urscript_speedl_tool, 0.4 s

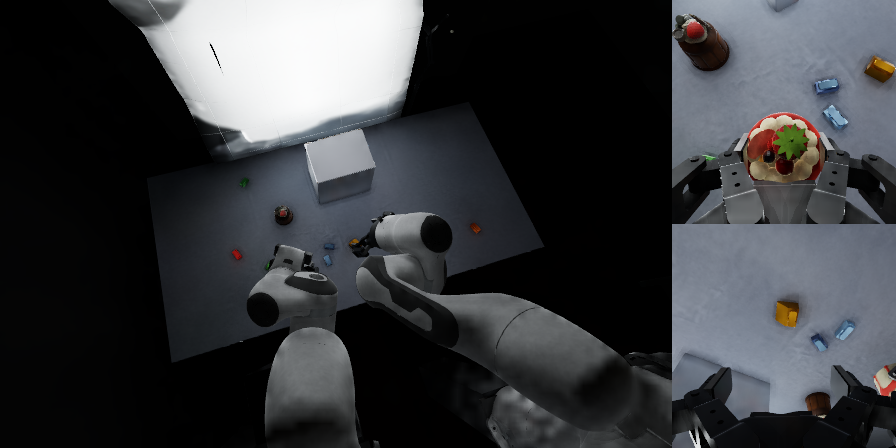R 82 865 258, -32 91 27, -64 0 -77, 85. L -104 918 186, 11 88 46, 96 2 -27, 53. Camera 1009, 0 95 32, 100 0 0

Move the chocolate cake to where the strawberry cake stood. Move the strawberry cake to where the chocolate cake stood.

speedl(in_tool([0.080, -0.066, -0.064, 0.00, 0.07, 0.01]), a=5) # right
rq_move(0) # right
speedl(in_tool([0.067, 0.080, 0.034, -0.01, 0.03, 0.01]), a=5) # left
rq_move(216) # left
